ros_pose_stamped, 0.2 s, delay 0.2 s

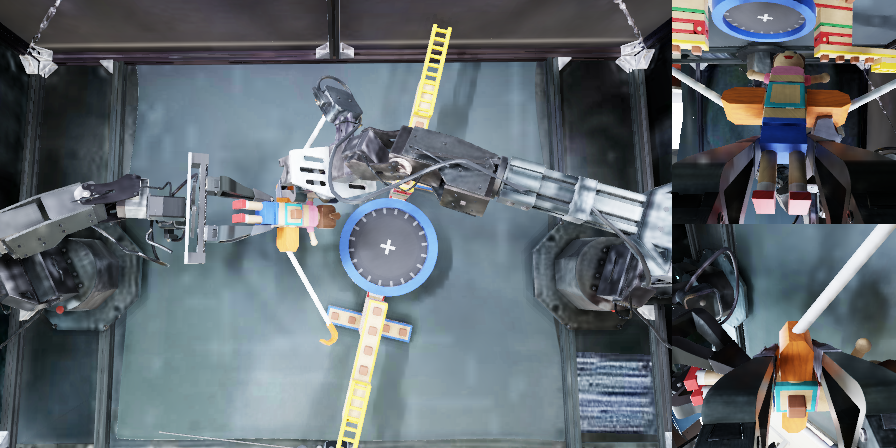R 122 66 213, -4 68 -73, 5 -73 -68, 21. L 85 97 235, -2 -94 -35, 100 -2 0, 30. Camera 0 -7 853, 11 1 -99, 0 -100 -1
right_pose: {position: {x: 0.1223, y: 0.0661, z: 0.2128}, orientation: {x: -0.931, y: -0.030, z: 0.008, w: 0.365}}
right_gripper: {position: 0.0209}
left_pose: {position: {x: 0.0847, y: 0.0973, z: 0.2352}, orientation: {x: 0.586, y: 0.574, z: -0.409, w: 0.400}}
left_gripper: {position: 0.0299}

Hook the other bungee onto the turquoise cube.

right_pose: {position: {x: 0.0936, y: 0.0725, z: 0.2189}, orientation: {x: -0.927, y: -0.045, z: 0.037, w: 0.371}}
right_gripper: {position: 0.0000}
left_pose: {position: {x: 0.1163, y: 0.1021, z: 0.2351}, orientation: {x: 0.557, y: 0.603, z: -0.386, w: 0.421}}
left_gripper: {position: 0.0000}
